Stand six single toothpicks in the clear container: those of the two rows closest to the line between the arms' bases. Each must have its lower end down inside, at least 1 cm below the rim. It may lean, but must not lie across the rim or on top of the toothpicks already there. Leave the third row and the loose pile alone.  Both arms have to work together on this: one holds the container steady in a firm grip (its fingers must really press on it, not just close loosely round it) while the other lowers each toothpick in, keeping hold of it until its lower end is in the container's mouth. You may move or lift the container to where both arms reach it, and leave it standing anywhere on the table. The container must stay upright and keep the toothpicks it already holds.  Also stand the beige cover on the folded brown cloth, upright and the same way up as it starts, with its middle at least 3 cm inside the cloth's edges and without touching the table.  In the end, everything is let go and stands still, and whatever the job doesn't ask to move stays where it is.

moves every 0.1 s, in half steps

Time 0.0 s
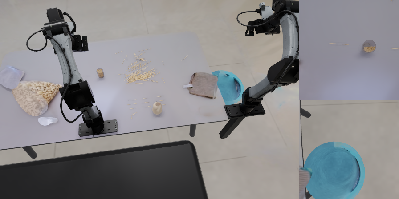C559 R635685459494589546599500512098 L414683427494587549599498515098

R471512482500498500500 L502516507500516502500
R445522465498496500500 L505532514498532501500
R411530444500496500500 L508546518497546503500
R398528432502500499500 L509550521497554503500
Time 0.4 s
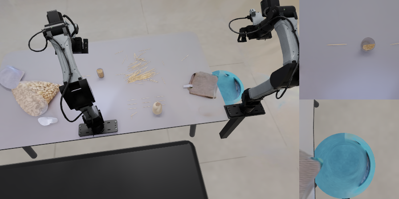C559 R623691452491591541598501521098 L415688429500588548600499503098

R393534427502504499500 L511550521497558503500
R396538432502510499500 L512550524497560503500
R399540435502514499500 L512550524499562504495
R399540437504516501500 L512550524501562502495
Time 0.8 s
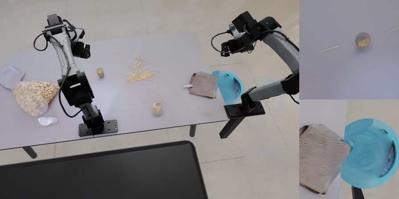C559 R601699438489592538595498531098 L415697432511590543597499475095

R398538441506518501500 L511550521501562502500
R395540442503518503500 L511548521501562502500
R391544443503518503495 L511548523501562502500
R387544440503516503495 L511548523501560502500
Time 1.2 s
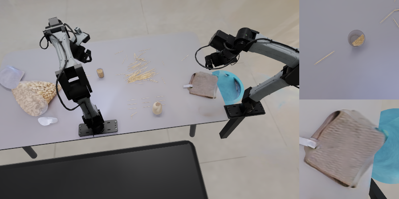C559 R582707425490593536594497533095 L416705436522591535586499449094

R385544440503514503500 L511550523501560502500
R383540439503510505500 L511550521504560501500
R377532440504508509500 L511550521504562501494
R369524438503506511500 L513550522504562501494
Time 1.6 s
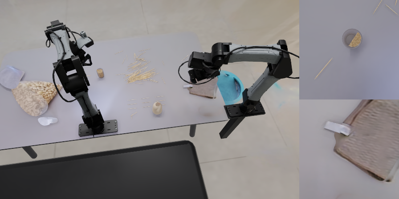C559 R563718412494594534594494534094 L416714439530592526569498427090

R366526437503504511500 L512548524504562501500
R366528435501502511500 L512546524504562501500
R366530435501502511500 L513540528506562501500
R365530432501500511500 L515536531506562501500
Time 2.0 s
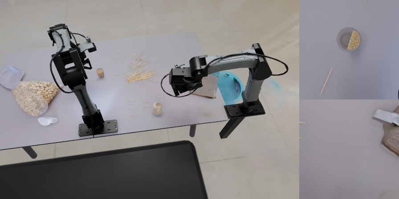C559 R542726400493594533593494537094 L417723443536592515546496411089

R363532430500498508495 L513536528506562501500
R364532428498498508495 L512538526504562501500
R383528435498498508500 L509540523503560503495
R403524442499498506500 L509540523503560503495
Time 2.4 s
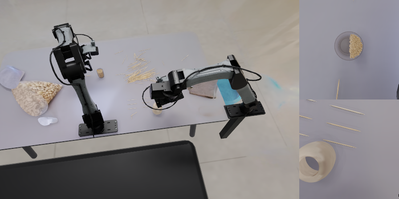C559 R521733389491594532592496539090 L418731447539592503519495402085

R441510464 L506524516505544503500
R466498481499500506500 L503510511506528501500
R485490494499502506500 L502496507506516501500
R489488495499502506500 L502494507504510501500
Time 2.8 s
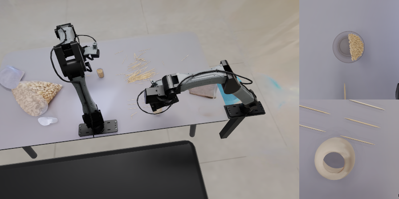C559 R517735386490594532592496540090 L418733448538593499506496400084

R491492496 L503496505502506499500
R491492496 L505496505
R491494496 L505498505
R495498497 L505498503
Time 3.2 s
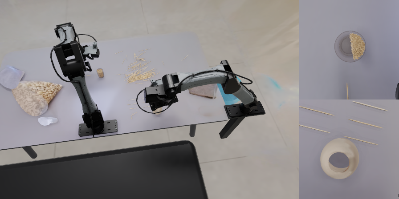C559 R515733386488594532592499539090 L418733448537593499504497400084

hold
R500504498
hold
hold
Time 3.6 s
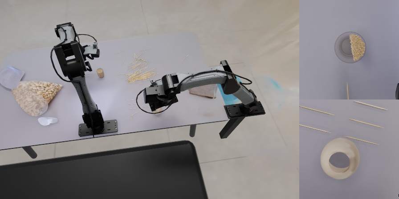C559 R515734386488594532592498539090 L419733448538593499503497400084

hold
hold
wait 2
R499506498 L507516496
R497510495 L517532490
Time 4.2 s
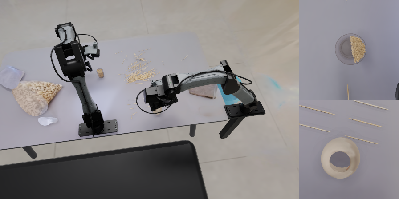C559 R515734386488594532592498539090 L419733448538592499503497400084

R498524491 L527552484
R498538491 L533558477
R500558502 L531552483
R505574512 L530546489
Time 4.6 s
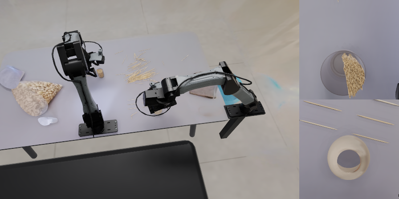C559 R513739384486594531592500540090 L424745447539592497501496400084

R505578520501500494500 L524538496
R504576526501500494500 L520536495
R503570528502500492500 L516530496
R502564532502500492500 L514528495
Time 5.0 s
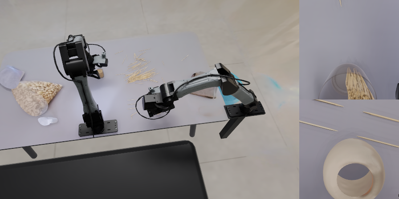C559 R512748385486594531592501540090 L427750448538592499502498400084

R501554529502500492500 L510520494
R504546526501498494500 L507516489
R505534520 L503514488
R510522517 L503514488
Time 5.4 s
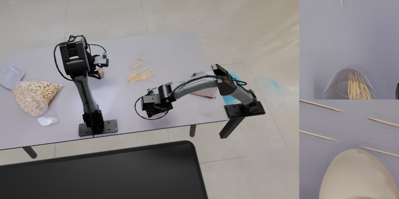C559 R511753387486594531592500540090 L428751448538592499502498400084

R511518515501500494500 L502512490
R511518515 L502512490
R509518515 L502508492498498501460
R509516515 L501504496500498502460
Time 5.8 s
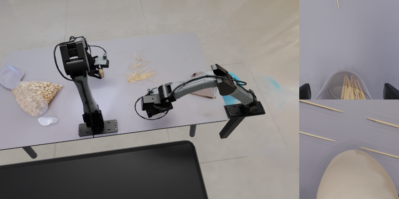C559 R511754387487594532592499540090 L428753447538592498503497400054

R509514513 L499502498500500502468
R506510510 L498498500500500502486
R503504505 L498498501501500502492
R500502500 L497498503501500502493
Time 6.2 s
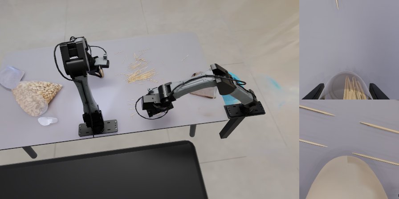C559 R512755389489594532592498540090 L429753447539592498503496400038

L498498500500500500493
R500500500500500500460
R500500500500500500460
R500500500500500500475
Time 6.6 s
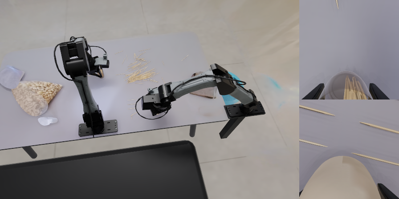C559 R512755389488594532592498540051 L429753447539592498504496400038

R500500500500500500492
R500500500500500500493
R500500500500500500493 L498498501
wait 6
R502480500 L501478502
R503460503 L506458501
R526442519500496502490 L533444500502486500490
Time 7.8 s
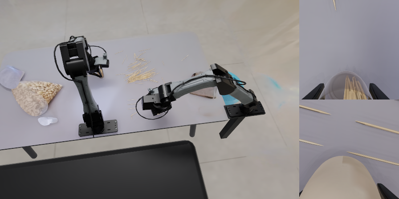C559 R514755389491594532592495540051 L429751446538592497504495400038

R543424534499494506490 L559438503506472501490
R575424554499490506490 L599448494504452501490
R587430564499488512490 L622472484499438498490
R599446567499486510490 L633490474491426494490
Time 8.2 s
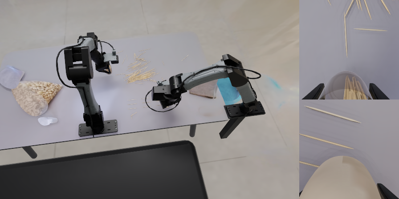C559 R527750398490594532590495543051 L445744447536593511521503402038

R603458564499484506490 L631498472487418495490
R601466563499482506490 L627498473485414494490
R601468563499480506504 L622500474487412495490
R601468563499480506490 L616500476488410497490
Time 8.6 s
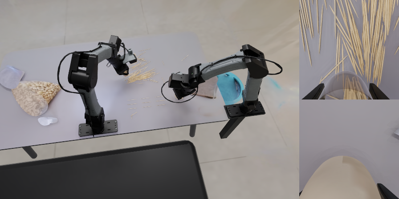C559 R547749411489594531588495547051 L469744443532593520551501414038

R600468563499478506493 L611502477488408497490
R598472560499478506493 L608500482492408498490
R596474560499476506493 L606500490494406499490
R597478558499476506490 L611500502498406500490
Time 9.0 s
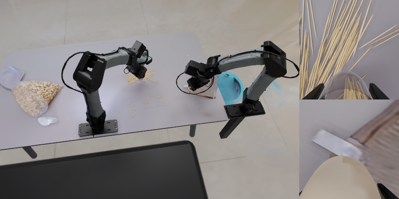C559 R566747423487595529586496551051 L491744437523594526578498438038

R595480557500474506490 L614498507502406500490
R582488550500474506490 L611498504502408500490
R570496543500472506490 L611498504504408501490
R539510525500474506490 L614498507506410500490
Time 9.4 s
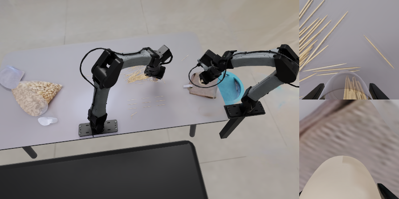C559 R582748433485595528583496556051 L513744435509595531596500472038

R518520509500478506490 L616500507511410499490
R499520498500484506490 L603510508511422497490
R495516495499490506490 L591520509512432495490
R493510496499494506490 L560530509511454497490
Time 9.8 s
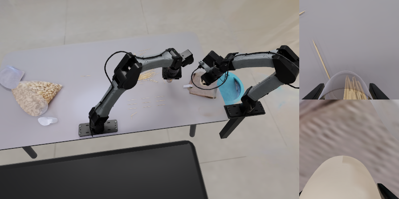C559 R584753434482595527579497561051 L532746434498594533600501505038

R495510497499496506490 L539536508509470498490
R493504496499498506504 L515534506508484502490
R498502493 L502530507505490503490
R498502491496498501490 L497526505505494505490
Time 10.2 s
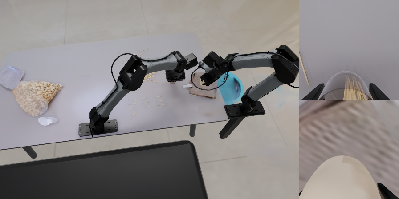C559 R583753434481594528579498562051 L536750434496594534599499514038

R498502493 L497528503505496505490
R498502493 L495528503502498507490
R498502493 L492526500502498509490
R500500494 L490526499502498509490
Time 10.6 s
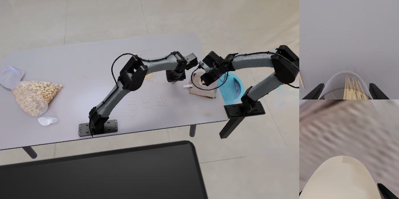C559 R583753434481594528579498562051 L536751434497594535599498515038

R500500494 L490524499502498509490
R500500494 L490522499502498509490
R499500496 L490522498502498509490
R499500496 L492520498502500507490
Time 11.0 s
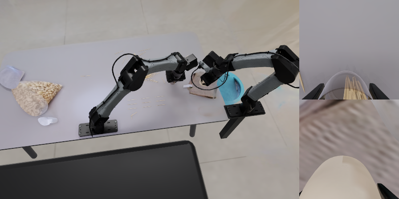C559 R583753434481594528579498562051 L536752435495593536599500515038

R499500496 L495512497
R499500496 L496508499
R497500497 L495508497
L495508497
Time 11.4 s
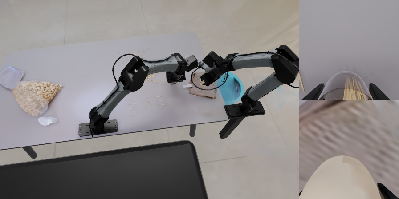C559 R583753434480594527578498562051 L536752435494593537599500515038

L495508497
L495508497
R500500500500500502504 L495508497
R500500500500500500490 L495508497
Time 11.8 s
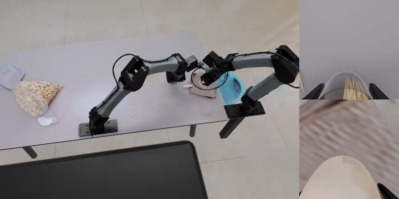C559 R583754434480594527578499562051 L536752435494592538599501515038

R500500498500500500528 L495508497496500501528
R500500500500500500528 L495508497496500501528
R500498502502502500517 L498504500496500499517
R500494506
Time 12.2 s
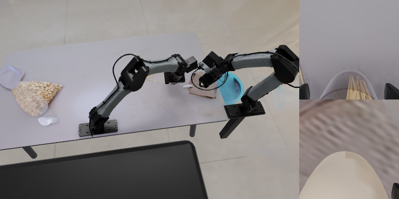C559 R583754433480595524578500563077 L535754434493593537599502515065

R500494506 L504496501
R500496506 L504496501
R504474501504502501515 L506472485500502500522
R510454494504502501515 L507448471500506500522
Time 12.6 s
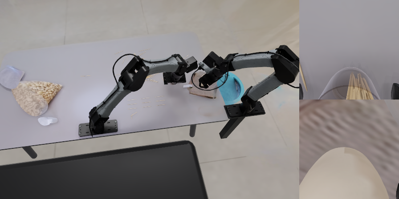C559 R585754431482596523578499563088 L534754433491593535599504515081

R513422491505502503507 L511408451503510497511
R504394493509502506500 L523370434506516491500
R480384497517500515500 L505366433503536488492
R463390501522498520500 L483378444497554487491
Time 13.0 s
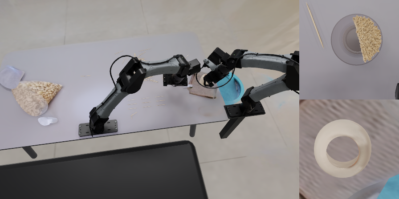C559 R587741427481595524577499564092 L533743421493594533600507503081

R446418503526494529496 L442418452490572499484
R434440508532492535500 L423456455485584509488
R421458509536490538494 L413476459482590512484
R429480502533490533500 L411478461481594512489
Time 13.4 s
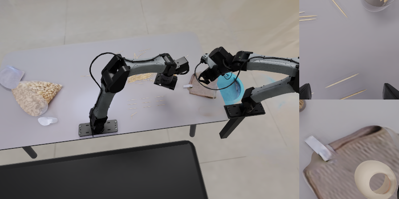C559 R574731428459583537571504570086 L519738414499597524593510465060

R434492502531490531495 L415474460481596510484
R433490503531490531500 L420474457482598508488
R435488502534490529495 L420476457482600506483
R435492502534490529500 L416478456482600508488
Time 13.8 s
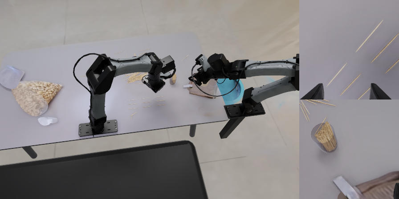C559 R561729428440566545565507576081 L506737409501599513572509431040

R441510505533488525495 L416482456482600508484
R446524509534488521500 L415484453482600508489
R454542511534488519495 L414508455484584504490
R460554512532486519500 L412528455488568499495
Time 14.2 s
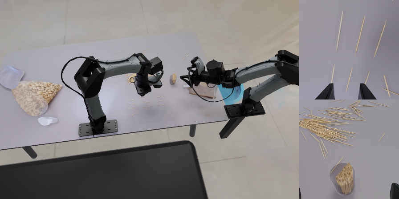C559 R549728430424540551558507581075 L490737402497600502534503406022

R474564512528488511500 L423542462493546496500
R483566508523488506500 L441546471498528493500
R493546504513490499500 L469524484500516494500
R498530501506494493500 L488504491500508494500
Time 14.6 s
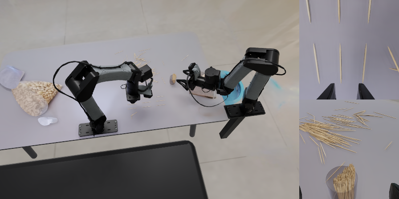C559 R544737431418526551553501585073 L478747396494600498517499401020

R498506500503496497500 L504490501502504492500
L505490503502502490500
L505490503502502492500
L504488501502502492500
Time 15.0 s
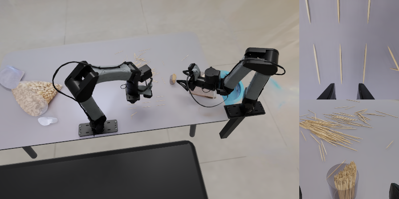C559 R544737431418526550552499585073 L478746397496600498516499401020

L504490501501502494500
L502494500
hold
R498496501
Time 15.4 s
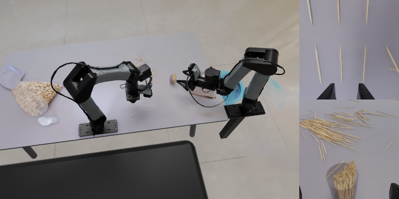C559 R544737431417526550552499586073 L478745397498600499515499401020

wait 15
R491510502
R482520506
R473536510500498500500
R468546510
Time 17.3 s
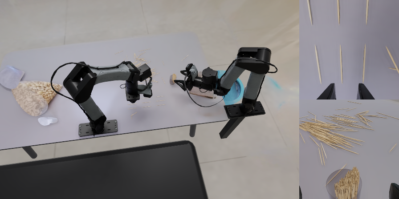C559 R541740433417524550552499586073 L478745397498600499515499401020

R470550513
R470548513
R474542512
R479536511
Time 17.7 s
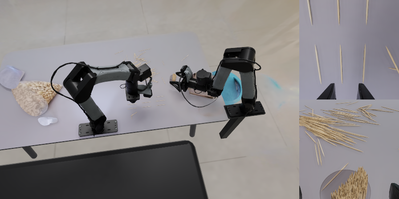C559 R535747435417525550551500586073 L478745397498600499515499401020

R483530508
R488526507
R493518502 L501520504
R498514500 L502540507
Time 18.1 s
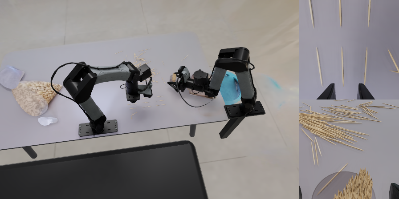C559 R533749437417525550551500586073 L479746397499600499515499401020

R501510496 L499552506
R503510497 L496558501497500505500
R503510497 L494552499495500505500
R503510497 L493546496495502505500
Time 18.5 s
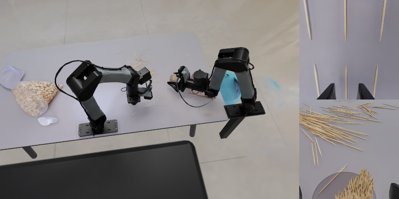C559 R533749437417525550551500586073 L479754398500600500517500401020

R503508497500498498460 L495536497497502505500
R503506497500498498460 L495530495497502505500
R502504499500500498478 L497522495
R502504499500500498492 L497516495
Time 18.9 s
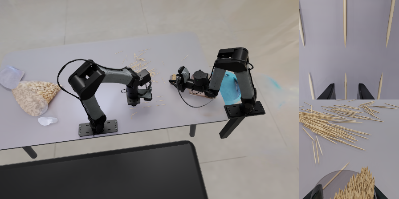C559 R533750437417525549551499586037 L479757398500600500517500401020

R502504499499500498492 L497512495
R502504499499500498492 L497512495
R502504499 L497512495
R502504499 L497512495
R502504499 L497512495
R502504499 L497512495
R502504499 L497512495
R502504499 L497512495
R502502499 L497512495
L497512495
L497512495
L497512495
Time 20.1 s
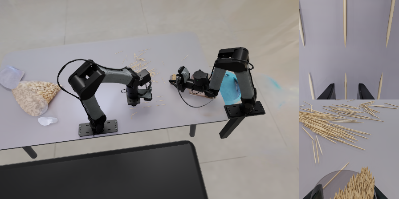C559 R533750437417525549551499586037 L479757398500600500517500401020

L497512497
L497512497
L497512495
L497512495
L497512495
L497512495
L497512495
L497512495497502503495
L497512495497502503495
L497512497497502503495
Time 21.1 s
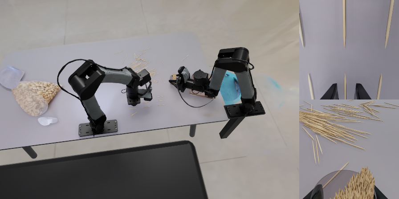C559 R533750437417525549551499586037 L479757398500600500517500401016

L497512497497502503495
L495512497497502505495
L495512497497502505495
L495512497497502505495
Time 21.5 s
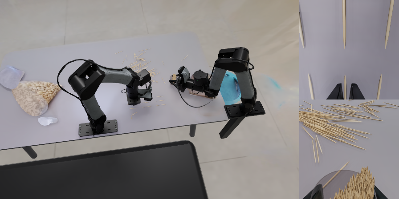C559 R533750437417525549551499586037 L479757398501600500517500401007

L495512497497502505495
L495512497497502505495
L495512497
L495512497
L495512497
L495512497
L501486502497502505509
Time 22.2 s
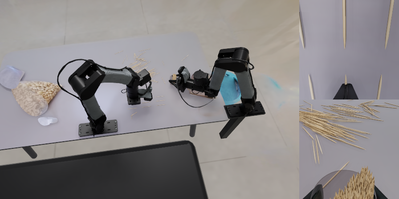C559 R533750437417525549551499586037 L479757398500600500516500401001

L510462509
L526452519503500486500
L547446535513498464500
L552446538514498452500
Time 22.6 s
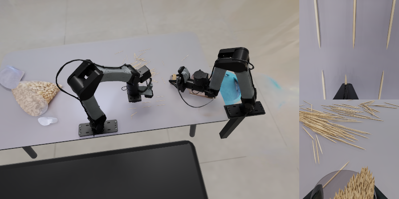C559 R533750437417525549551499586037 L482753401507600502518500402001

L557446535512498447500
L555454528507500450500
L556458523506502452500
L558456523507502450500
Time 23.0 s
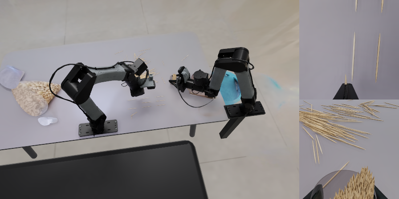C559 R533750437417525549551499586037 L491747409533594510521503402001

L558454523507502448500
L558452523505502448500
L556452523505502450500
L557452521503500449500
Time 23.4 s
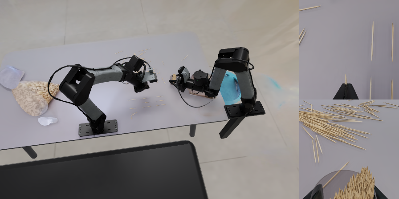C559 R533750437417525549551499586037 L499742415554582517523505403001

L557452521503500449500
L555454518501500449500
L553458518498500450500
L551466517495500453500
